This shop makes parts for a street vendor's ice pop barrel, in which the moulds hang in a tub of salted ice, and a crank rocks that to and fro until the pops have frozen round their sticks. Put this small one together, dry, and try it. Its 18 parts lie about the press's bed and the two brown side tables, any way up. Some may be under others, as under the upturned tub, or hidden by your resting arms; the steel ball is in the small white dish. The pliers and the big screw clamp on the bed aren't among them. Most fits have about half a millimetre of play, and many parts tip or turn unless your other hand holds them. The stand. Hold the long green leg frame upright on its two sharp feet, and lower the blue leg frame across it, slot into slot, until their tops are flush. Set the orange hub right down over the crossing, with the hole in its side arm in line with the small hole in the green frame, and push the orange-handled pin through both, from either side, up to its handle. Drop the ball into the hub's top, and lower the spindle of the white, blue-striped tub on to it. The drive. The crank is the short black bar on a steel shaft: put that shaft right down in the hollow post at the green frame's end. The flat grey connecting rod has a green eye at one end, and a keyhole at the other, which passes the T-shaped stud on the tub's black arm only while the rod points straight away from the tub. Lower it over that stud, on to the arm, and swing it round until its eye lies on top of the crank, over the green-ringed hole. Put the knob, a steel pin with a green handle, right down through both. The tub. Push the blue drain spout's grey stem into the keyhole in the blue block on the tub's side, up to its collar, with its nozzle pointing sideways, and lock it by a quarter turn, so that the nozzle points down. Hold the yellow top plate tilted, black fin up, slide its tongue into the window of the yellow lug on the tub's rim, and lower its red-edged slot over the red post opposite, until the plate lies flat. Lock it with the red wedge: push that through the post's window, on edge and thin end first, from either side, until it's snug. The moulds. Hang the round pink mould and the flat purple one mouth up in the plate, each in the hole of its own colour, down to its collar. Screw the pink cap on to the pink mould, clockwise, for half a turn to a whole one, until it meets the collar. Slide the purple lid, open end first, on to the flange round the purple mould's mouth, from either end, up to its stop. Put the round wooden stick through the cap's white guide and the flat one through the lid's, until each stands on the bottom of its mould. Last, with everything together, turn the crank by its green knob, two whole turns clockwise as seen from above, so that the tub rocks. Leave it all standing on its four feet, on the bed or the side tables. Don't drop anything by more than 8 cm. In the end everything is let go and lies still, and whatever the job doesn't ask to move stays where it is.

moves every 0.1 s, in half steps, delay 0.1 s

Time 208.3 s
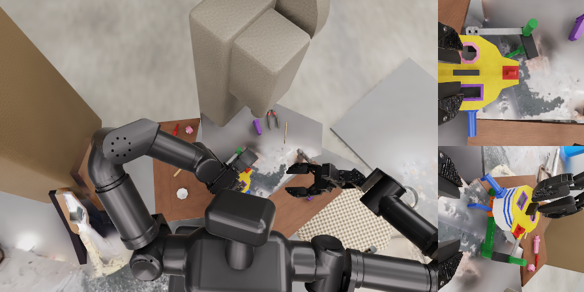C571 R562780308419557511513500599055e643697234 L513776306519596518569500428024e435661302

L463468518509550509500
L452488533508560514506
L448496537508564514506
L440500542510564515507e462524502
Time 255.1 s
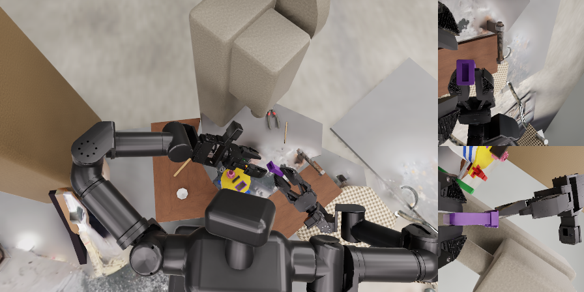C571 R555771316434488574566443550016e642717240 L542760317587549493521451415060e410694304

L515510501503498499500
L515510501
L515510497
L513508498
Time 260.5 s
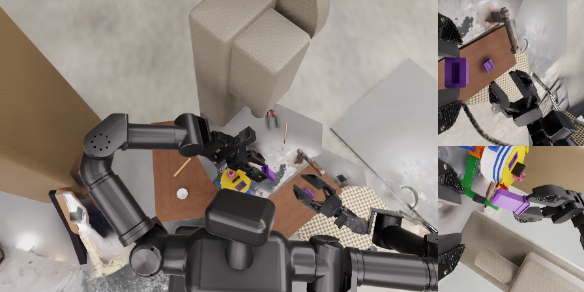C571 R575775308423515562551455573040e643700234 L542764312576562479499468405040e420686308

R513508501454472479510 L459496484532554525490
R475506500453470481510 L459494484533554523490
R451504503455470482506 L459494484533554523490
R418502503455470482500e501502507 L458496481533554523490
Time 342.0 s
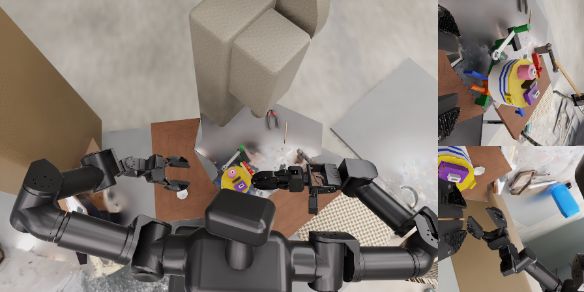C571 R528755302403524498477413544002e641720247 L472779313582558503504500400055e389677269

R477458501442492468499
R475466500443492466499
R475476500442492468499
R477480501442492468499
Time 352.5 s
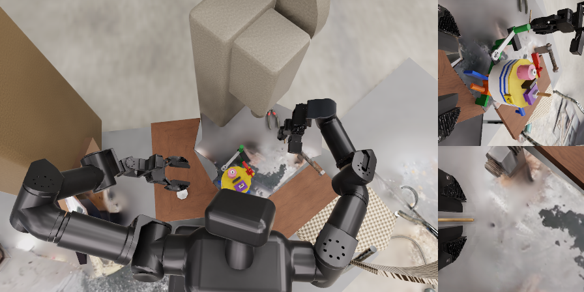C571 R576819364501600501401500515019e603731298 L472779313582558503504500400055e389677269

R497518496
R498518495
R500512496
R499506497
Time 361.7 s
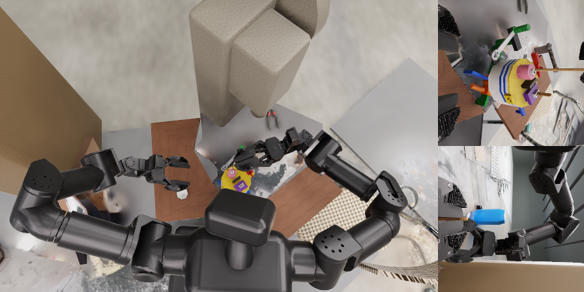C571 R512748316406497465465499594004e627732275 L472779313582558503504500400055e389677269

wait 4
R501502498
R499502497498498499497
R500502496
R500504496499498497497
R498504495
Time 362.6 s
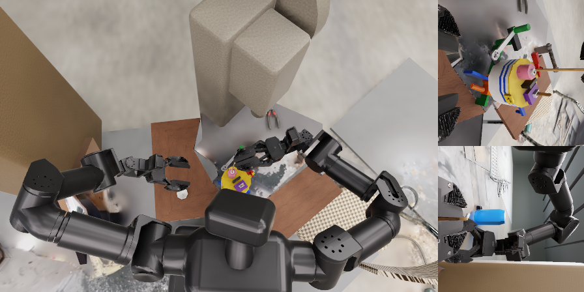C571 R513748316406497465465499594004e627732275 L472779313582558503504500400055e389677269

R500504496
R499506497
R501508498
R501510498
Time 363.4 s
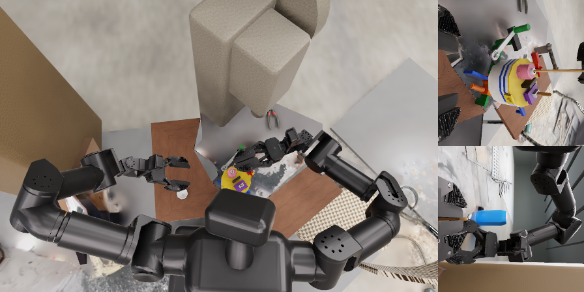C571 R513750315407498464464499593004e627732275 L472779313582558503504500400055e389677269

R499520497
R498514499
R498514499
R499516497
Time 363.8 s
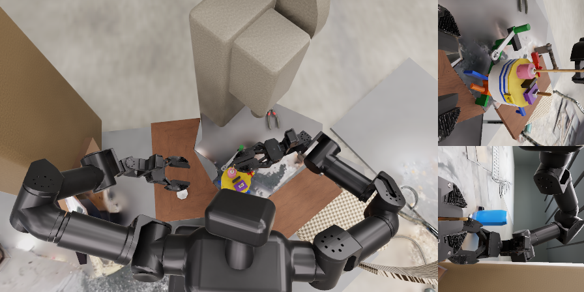C571 R512752315407498464464499593004e626733275 L472779313582558503504500400055e389677269

R499514497
R499514497
R499516497
R499514497
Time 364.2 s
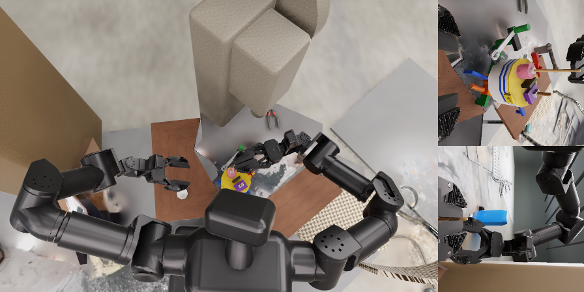C571 R512754315407498464464499593004e625734275 L472779313582558503504500400055e389677269

R499514497
R499516497
R499514497
R499514497
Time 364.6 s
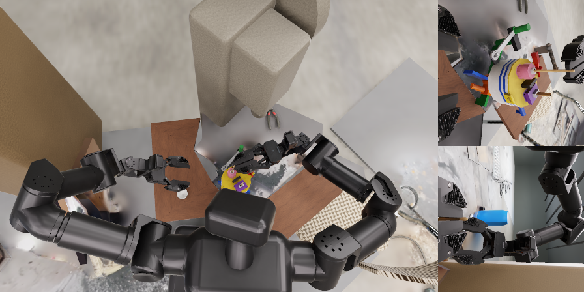C571 R512757315407498464464499593004e625735275 L472779313582558503504500400055e389677269

R499516497
R499514497
R499512497
R499516497
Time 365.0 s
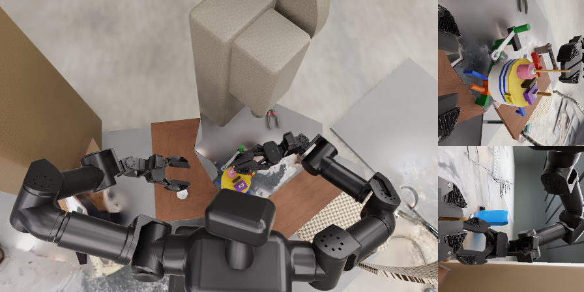C571 R512758315407498464464499593004e624736275 L472779313582558503504500400055e389677269

R499514497
R499514497
R499516497
R499514497
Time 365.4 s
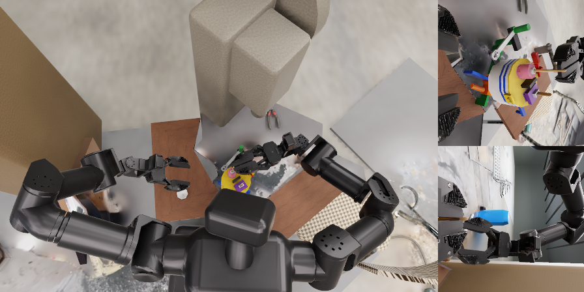C571 R512760315407498464464499593004e624737275 L472779313582558503504500400055e389677269

R499514497
R499516497
R499514497
R499514497
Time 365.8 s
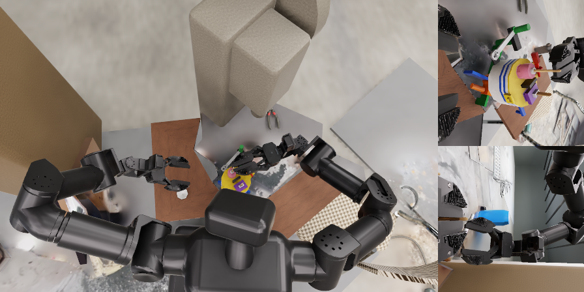C571 R512763315407498464464499593004e623738275 L472779313582558503504500400055e389677269

R499516497
R499514497
R499514497
R499516497
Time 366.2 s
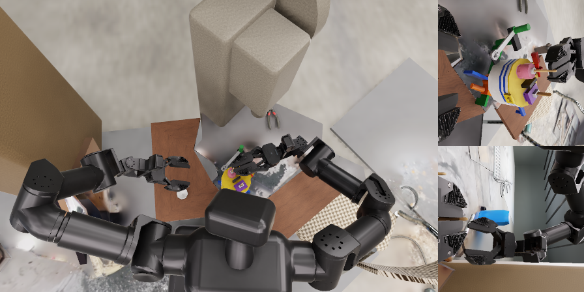C571 R512765315407498464464499593004e622739276 L472779313582558503504500400055e389677269

R497514496
R499514497
R499516497
R499514497
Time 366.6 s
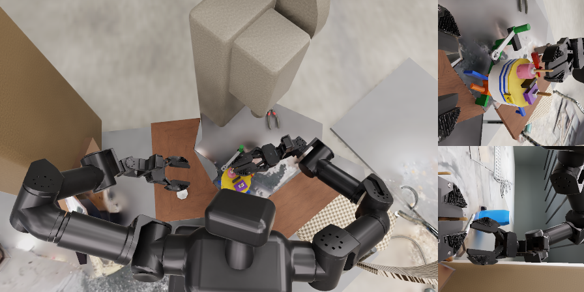C571 R512767316407498464464499593004e622740276 L472779313582558503504500400055e389677269

R497514496
R499516497
R500514496
R499512497
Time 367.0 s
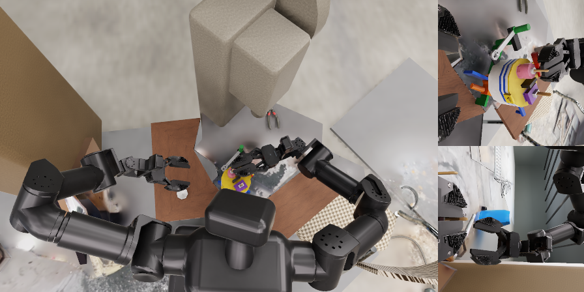C571 R512769315407498464464499593004e621741276 L472779313582558503504500400055e389677269

R499512497
R499512497e495514493
R500508496e497512494
hold
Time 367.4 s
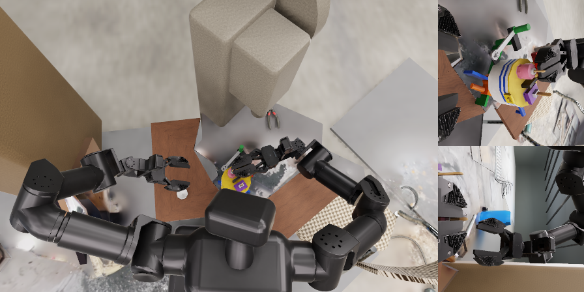C571 R512770315407498464464499593004e620742275 L472779313582558503504500400055e389677269

hold
hold
R498502499498500499517
R498500499498500499517
R498500499500500500514
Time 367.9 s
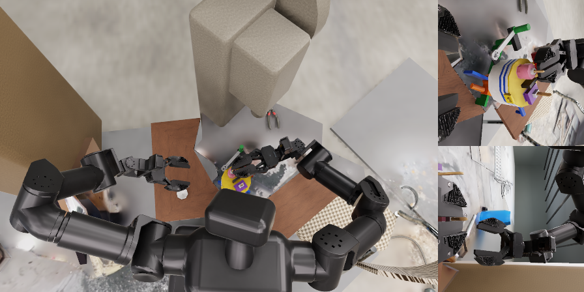C571 R512771315407498464464500593010e620743275 L472779313582558503504500400055e389677269

R500500500500500500507
hold
hold
hold
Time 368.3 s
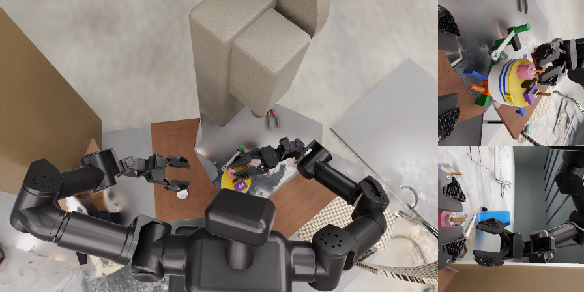C571 R512771315407498464464500593020e620743275 L472779313582558503504500400055e388678269

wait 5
R528500511 L522534494501496494481
R558502523 L546568487501492489481
R586510518503512486510 L558586477500490488466
R599514502505524471510 L558580482501490487474
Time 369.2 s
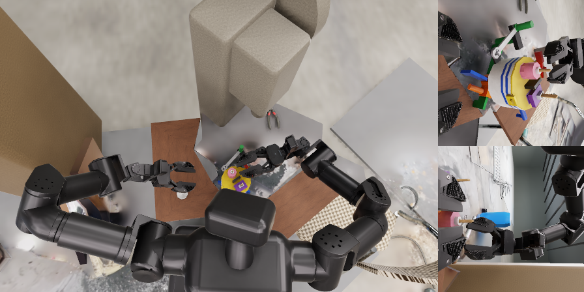C571 R520771317406499465465501594021e622741273 L478788311584554506507501400039e385689269

R564504492504514480508 L535550490500494491483e482600463
R557504479505516475517 L524548493499492493482e504552514
R535506483503512481515 L525536496501494494487
R564508478503520474511 L539560478497496494492
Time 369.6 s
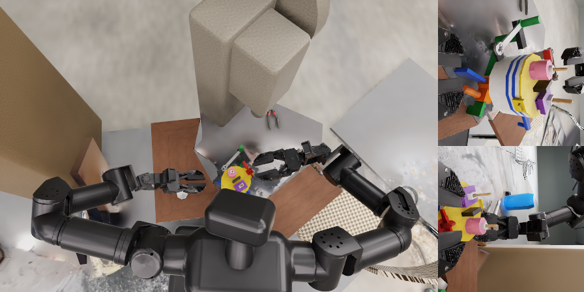C571 R534774316404518479479504598035e634728261 L486798310587548512513502401011e383707268

R575514471504528463515 L550576480499492490493
R607518467505534453512 L559592471500492488500
R597514464506532455511 L536560472497496494500
R597514464506532455506 L513522480
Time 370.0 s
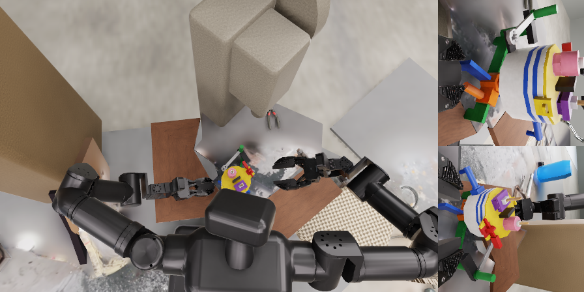C571 R553778312410544501502503600051e642711244 L495812307589543518519501402000e391716283

R553506474503518474500 L501500498
R509498487501504494500e498474487
R492496498e501492507
hold
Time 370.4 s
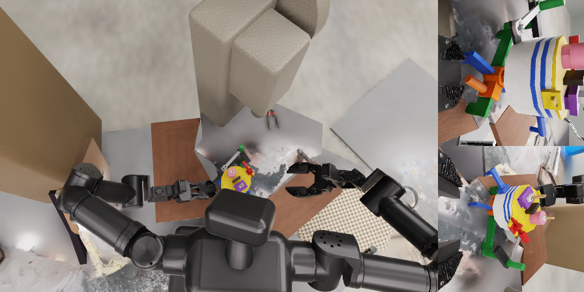C571 R562780308419557511514500599055e643698233 L496813306589543517519500402000e393718285

hold
hold
hold
L505500498
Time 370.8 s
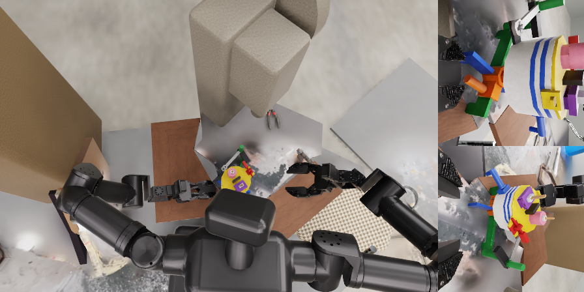C571 R562780308419557511514500599055e643698233 L496813306589543517519500402000e393718285

L511500497
L511500497
L512500495
L512502495
L512500495
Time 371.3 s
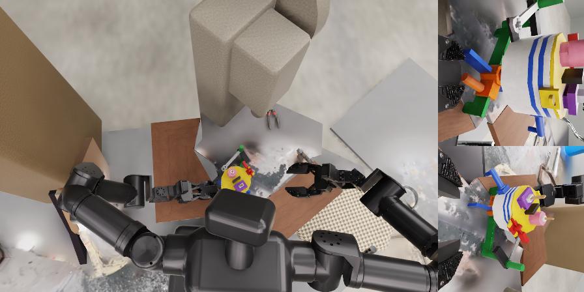C571 R562780308419557511514500599055e643698233 L498813306589542517519500402000e393719285

L508500498
L505500498
L505500498
L504500497
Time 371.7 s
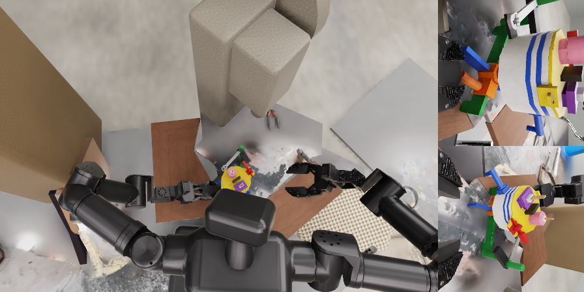C571 R562780308419557511514500599055e643698233 L499813305589542517519500402000e394719286

hold
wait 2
L503502499
L504502497
L504500497
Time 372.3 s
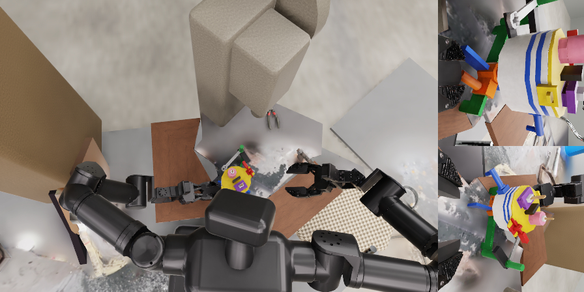C571 R562780308419557511514500599055e643698233 L499813305589542517519500402000e394719286

L500500500
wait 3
R481508522500494509492 L489500503
R464514544499490515492 L477500508
R455520557499490518493 L468500512
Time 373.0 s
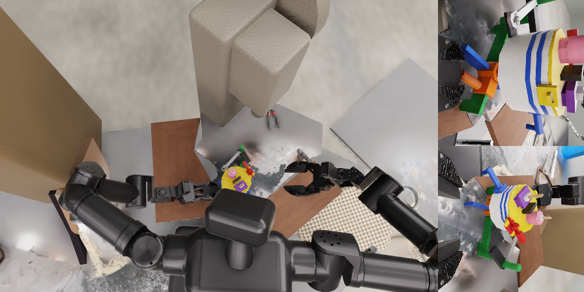C571 R560780310416554509511501599052e643702236 L498813305589542517518500402000e394719286

R473514545500494512500 L475500509
R471514544502494513490 L464490508499500502514
R464516553500492516490 L450482509499500502509
R455518557499490518492 L442478514501500503508
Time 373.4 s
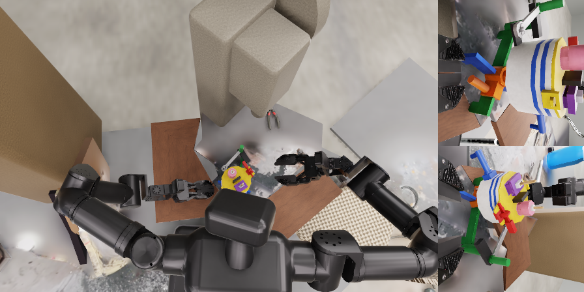C571 R552784319411545503505502600044e641715248 L492812306589543516517500402004e391717282

R474514547500494512500 L458482509
R474512547502494513491 L458478509501500503513
R466516554501492514492 L449472506500502504513
R454518559499490518494 L440468513500502504510
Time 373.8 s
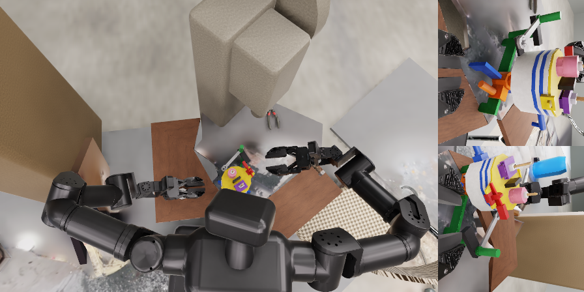C571 R544786329406535498498502600035e635728259 L482808307588545514516500401014e385712273

R472514546500494512500 L458474514
R474514547500494512500e449556543 L465468515503500504517
R467516552501492514500e431564551 L458460509502504505517
R454520559501492519500 L458448523504502502513
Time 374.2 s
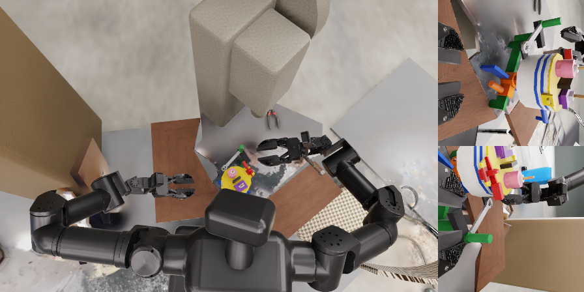C571 R537789338403524491491501600032e625740269 L473804307586549509512498401027e380712255

R473520545500494512500 L470452534507496499506e503518445
R493510526 L480448523504502505521e499492477
R504500514 L487442507498508508519
R502498505 L491432516502508508515
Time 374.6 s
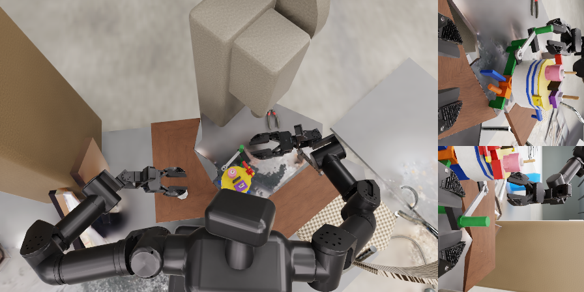C571 R532792344402517488487500599031e614748277 L467794310585552508510499400045e380719238

L495456513503504504506
L511470506501502503500
L518476501
L522472501501504503500
